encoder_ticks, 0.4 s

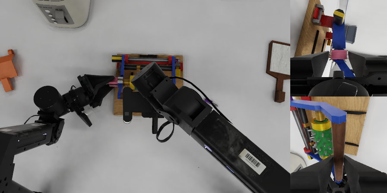R joints 45 104 95 -57 3 -47, 313 -3 136, 31 26 -92, -95 1 -31, 19. L joints -9 109 31 70 51 87, 369 107 87, 49 -86 -10, 20 0 98, 41. Camera 160 5 759, 24 0 -97, 2 -100 0
2564,3232,3125,1402,2079,1512,19,1945,3286,2400,2840,2632,3035,41

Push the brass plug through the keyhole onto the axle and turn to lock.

2564,3233,3125,1401,2080,1511,0,2027,3218,2351,2796,2694,3038,42
